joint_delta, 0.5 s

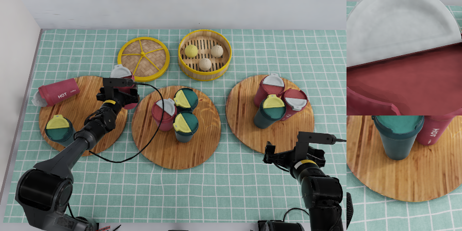R joints -5 46 -41 -1 49 1, 229 -316 222, 67 -10 -74, -9 -99 5, 99. L joints -18 99 -55 -37 -10 25, 468 194 142, 86 -14 -50, -9 -99 11, 77. Camera 6 1 969, 39 2 -92, 2 -100 -1

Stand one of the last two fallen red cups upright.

R500500500500500500501 L466536551331197543489
